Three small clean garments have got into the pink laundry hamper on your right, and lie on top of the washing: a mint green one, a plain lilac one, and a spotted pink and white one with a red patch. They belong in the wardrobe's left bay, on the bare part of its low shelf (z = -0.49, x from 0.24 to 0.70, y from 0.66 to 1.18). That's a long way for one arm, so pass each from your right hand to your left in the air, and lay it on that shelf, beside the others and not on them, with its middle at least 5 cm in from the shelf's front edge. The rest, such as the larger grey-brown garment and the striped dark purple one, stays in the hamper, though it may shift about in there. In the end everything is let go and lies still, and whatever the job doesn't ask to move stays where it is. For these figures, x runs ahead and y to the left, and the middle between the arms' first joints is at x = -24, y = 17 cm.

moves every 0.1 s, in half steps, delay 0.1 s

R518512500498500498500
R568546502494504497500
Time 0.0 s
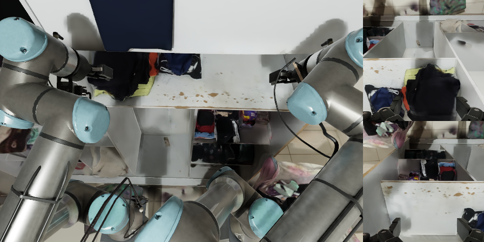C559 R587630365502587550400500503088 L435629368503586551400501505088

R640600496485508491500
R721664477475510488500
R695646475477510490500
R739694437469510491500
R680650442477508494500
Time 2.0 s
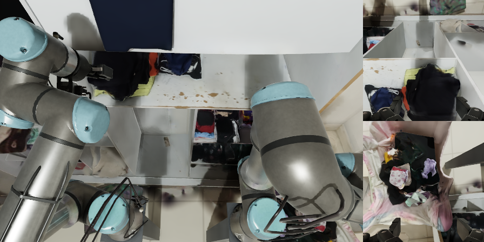C559 R658718306503600508401502512088 L435629368503586551400501505088

R496522474
R499512486
R499506494
R500502496
hold
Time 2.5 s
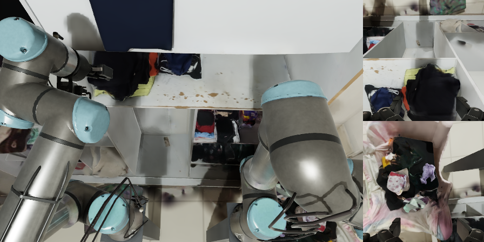C559 R657723301501600505401500512088 L435629368503586551400501505088

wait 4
R504506500502500502500
R515526493502502504500
R532556481507504507500
R552594469509504511500
R562634456513506515500
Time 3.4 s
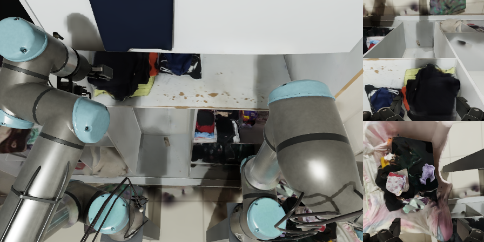C559 R658726299499600506401498512088 L435629368503586551400501505088

R565672444518508519500
R559702437522510518500
R546724432524512520500
R526732433526512518500
R509728441525512516500
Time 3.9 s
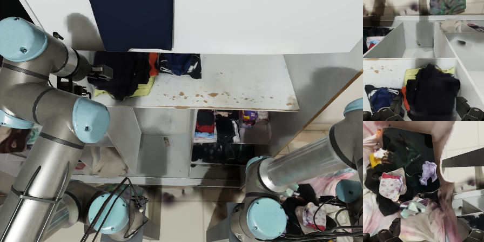C559 R667748292491599514402489516088 L435629368503586551400501505088

R492712451523510514500
R483680461519510510500
R480636474515508509500
R485590485510504505500
R489552493506502503500
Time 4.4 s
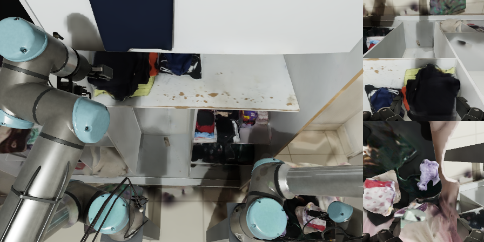C559 R667781284485595526404479519088 L435629368503586551400501505088

R496528496
R498514498
R500508500
R500504500
hold
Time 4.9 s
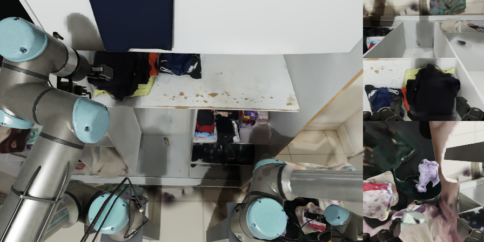C559 R666786283484594528404478520088 L435629368503586551400501505088

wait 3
R500502500500498498500
R498508500500492496500
R494518501497482492500
R490532501497468488500
R484544501495454484500
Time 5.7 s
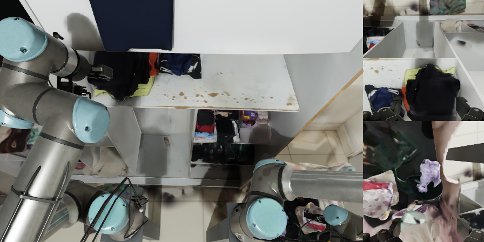C559 R666787283485595528404480517088 L435629368503586551400501505088

R478556502494442482500
R474564502492430479500
R468570503490420477500
R464574503488412477500
R460574503488404475500
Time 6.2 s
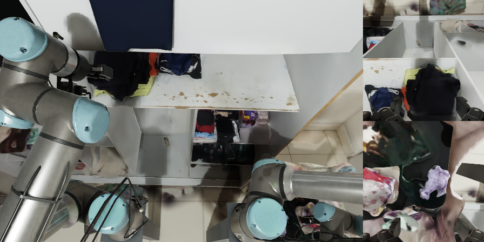C559 R663795283487597520401490487088 L435629368503586551400501505088

R456572504486400477500
R452568504486398477500
R450562502484398479500
R448556503482398481500
R448548501482402483500
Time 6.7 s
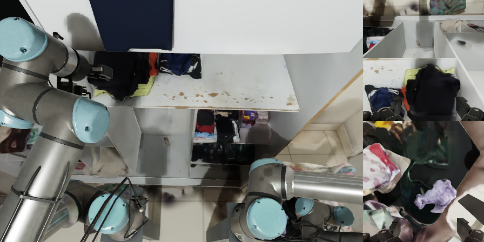C559 R657806284492599508420499440088 L435629368503586551400501505088

R450540500483408487500
R452532500483414489500
R456526500485424491500
R462520499485434493500
R468514499488446495500
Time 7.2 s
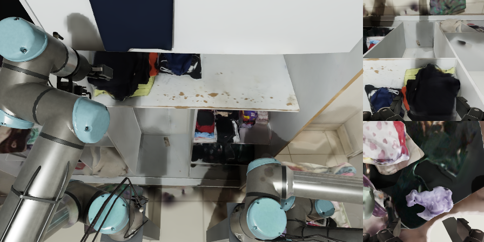C559 R650812284499600497455497411088 L435629368503586551400501505088

R476510498492462497500
R484506499494476499500
R490504501496486498500
R494502501498492500500
R496500500
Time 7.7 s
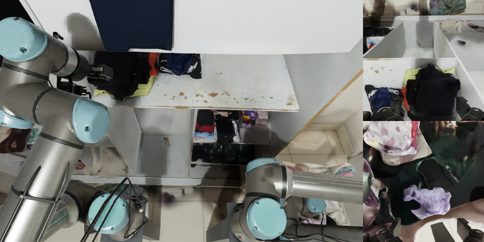C559 R647813283502600493473493404088 L435629368503586551400501505088

hold
hold
hold
hold
hold
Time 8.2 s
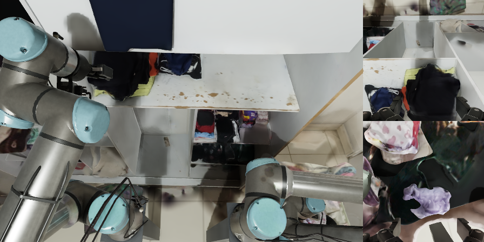C559 R646814284501600492475493404088 L435629368503586551400501505088

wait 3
R502502500500498500500
R502506500496488498500
R502514500492474499500
R502524500486458499500
R500534500482440502500
R498544500476424502500
R496550500472410504500
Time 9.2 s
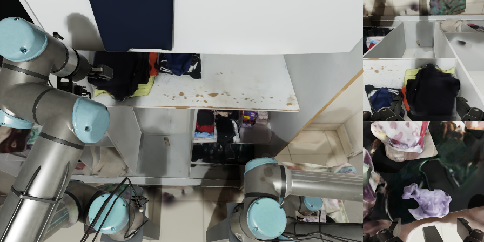C559 R647816283503599488490488401088 L435629368503586551400501505088

R494554501468400505500
R492556503464392507500
R490556503461386509500
R488556503457384512500
R484552503455384512500
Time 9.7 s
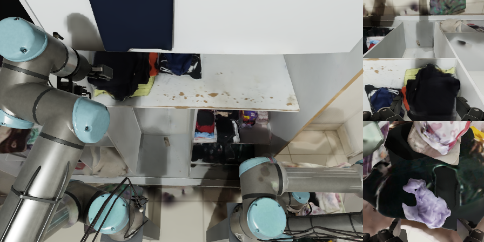C559 R646824284510596475540473412088 L435629368503586551400501505088

R482548504453386514500
R480544504455392514500
R478538504455402516500
R478534504459412514500
R480528502463426513500
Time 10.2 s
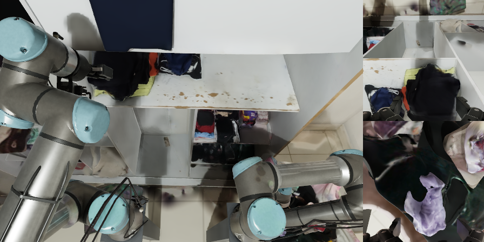C559 R644830284522590462581462457088 L435629368503586551400501505088

R482522502469440511500
R486516499477456508500
R490510499484472505500
R494506499492484503500
R496504500496492502500
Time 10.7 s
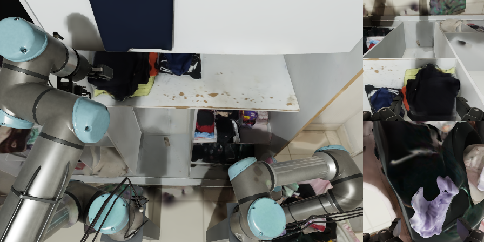C559 R641833284530585457592462488088 L435629368503586551400501505088

hold
hold
hold
hold
hold
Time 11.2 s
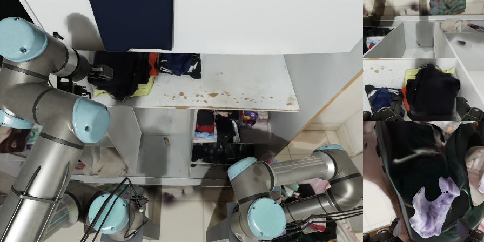C559 R641834285530585457592463491088 L435629368503586551400501505088

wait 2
R506508495500506498492
R509516493500512498492
R511522491500518498492
R511522491500516498490
R511522491500518498500
R515520493500518498500
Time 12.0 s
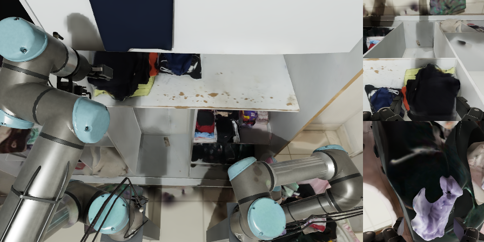C559 R641836284528585455592462487079 L435629368503586551400501505088

R515520493500518498500
R515520493500516498500
R513518493500516498500
R511516491500512498500
R511514491500508498500
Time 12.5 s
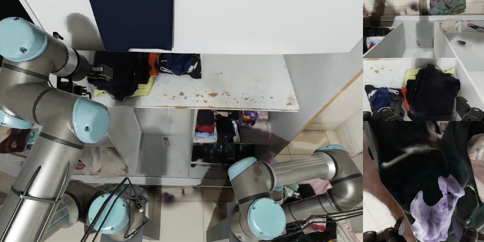C559 R643840283525584452590462478078 L435629368503586551400501505088

R509512491
R507512491
R503512492
R503512494
R503510494
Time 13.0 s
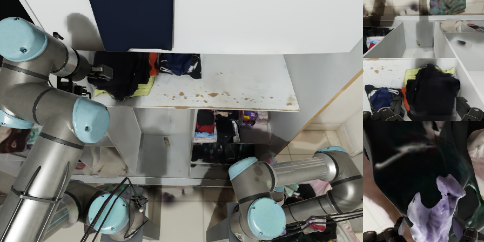C559 R644842282524584452589461476078 L435629368503586551400501505088

R503508494
R503508494
R504506496
R504506496
R504506496
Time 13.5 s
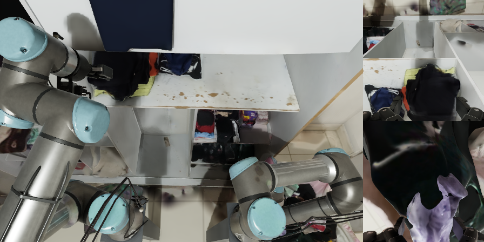C559 R645843281524584452589461476078 L435629368503586551400501505088

R504506496
R504506496
R504508496
R504508496
R504508496
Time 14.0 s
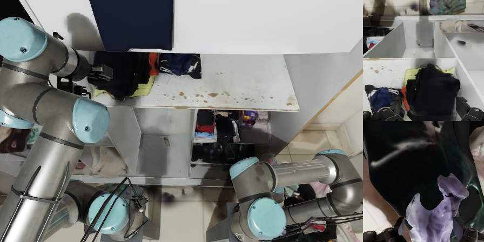C559 R645844280524584452589461476078 L435629368503586551400501505088

R504506496
R502504498
R502504498
hold
hold
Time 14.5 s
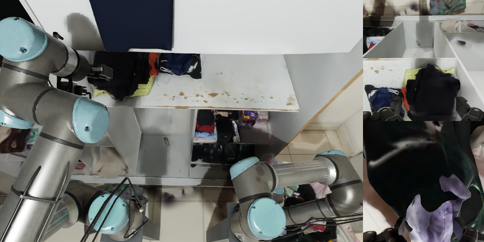C559 R645845280524584452589461476078 L435629368503586551400501505088

hold
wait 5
R500498500500500500460
R500498500500500500460
R500498500500500500460
hold
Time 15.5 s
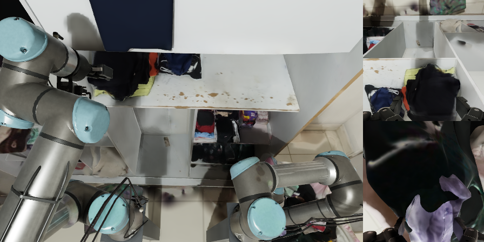C559 R645845279524584452589461476078 L435629368503586551400501505088

R500500500498500500460
R500500500500500500460
R500502500500500500460
R500502502500500500460
R500502502500500500460
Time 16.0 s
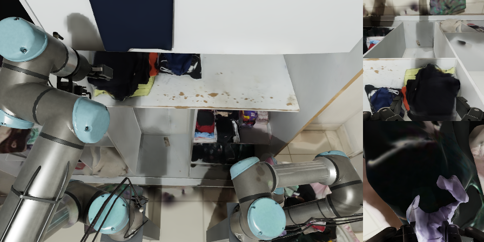C559 R645845279524584451589461476040 L435629368503586551400501505088

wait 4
R504490502
R510480501
R514468503
R518462502
R520458502
R516466501
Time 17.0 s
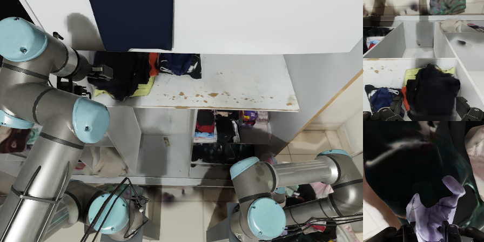C559 R647842280524584451589461476040 L435629368503586551400501505088

R516464501
R518464500
R520460502
R520458502
R522456502
